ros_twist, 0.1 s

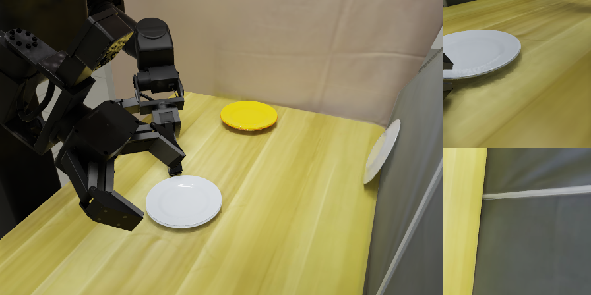R 360 -242 233, 81 7 -58, 11 -99 4, 107. L 192 57 29, 52 -63 -57, -36 45 -82, 13. Camera 543 -541 524, -32 77 -55, 92 38 0

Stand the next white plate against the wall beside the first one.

right_twist: {linear: {x: 0.000, y: 0.000, z: 0.000}, angular: {x: 0.00, y: 0.00, z: 0.00}}
right_gripper: {position: 0.107}
left_twist: {linear: {x: 0.017, y: -0.023, z: -0.027}, angular: {x: 0.00, y: 0.00, z: 0.00}}
left_gripper: {position: 0.009}
